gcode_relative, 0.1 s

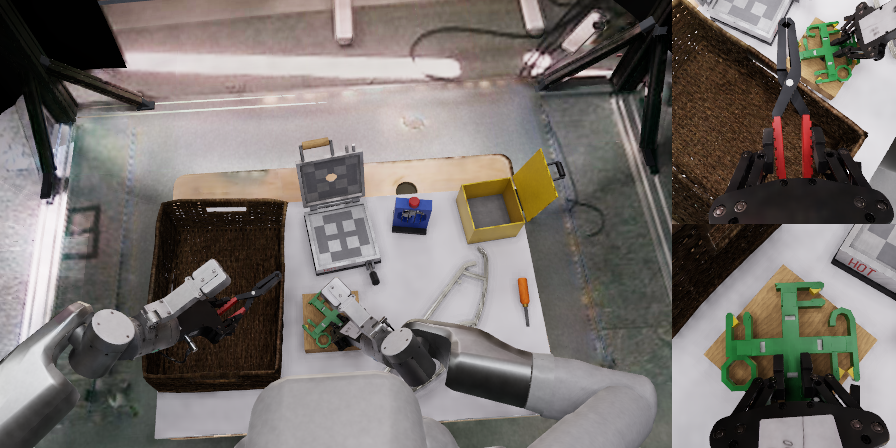R 324 -11 65, 47 43 -77, 67 -75 -1, 14. L 312 179 241, 37 -53 -76, -82 -57 0, 30. Camera 14 -5 1238, 41 -1 -91, -7 -100 -2

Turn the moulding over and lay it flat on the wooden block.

T1 G91 G1 X-0.1 Y0.3 Z-1.8 A0.0 B0.0 C0.0 S0.0
T2 G91 G1 X0.0 Y0.0 Z0.0 A0.0 B0.0 C0.0 S19.9
